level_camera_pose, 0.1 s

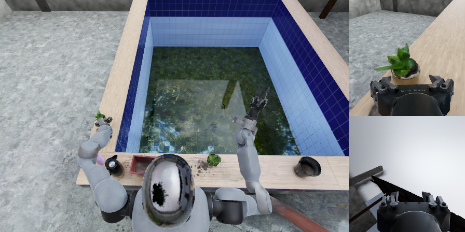R 496 750 696, 36 -65 67, 14 -67 -73, 58. L -608 1293 852, -38 55 74, 88 -1 47, 93. Camera 1330, 0 83 56, 100 1 0
R624688424536435567514433427058 L348823463462555574588499547093

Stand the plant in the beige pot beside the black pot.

L343825465460554574588500548085
